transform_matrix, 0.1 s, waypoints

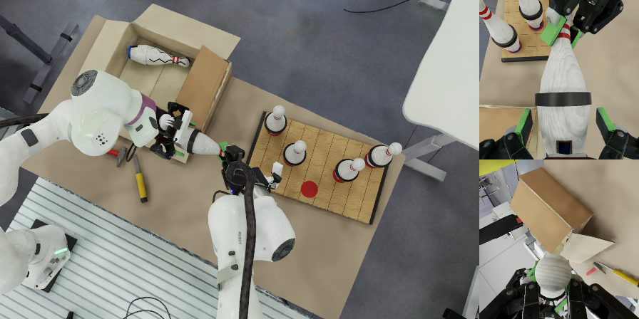R 526 -48 228, 49 70 -51, -65 -10 -76, 26. L 511 56 219, 7 -55 -83, -99 -12 0, 83. Camera 372 -188 1262, 15 9 -99, 44 -90 -1
right matrix: 0.581 -0.647 0.493 0.526 -0.703 -0.095 0.705 -0.048 -0.409 -0.756 -0.510 0.228; gripper: 0.026
left matrix: 0.102 -0.993 0.065 0.511 -0.827 -0.121 -0.549 0.056 0.552 0.002 -0.834 0.219; gripper: 0.083

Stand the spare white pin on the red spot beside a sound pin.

right matrix: 0.578 -0.645 0.500 0.523 -0.707 -0.090 0.701 -0.051 -0.407 -0.759 -0.508 0.229; gripper: 0.000
left matrix: 0.095 -0.986 0.140 0.506 -0.866 -0.151 -0.477 0.131 0.491 -0.076 -0.868 0.250; gripper: 0.073
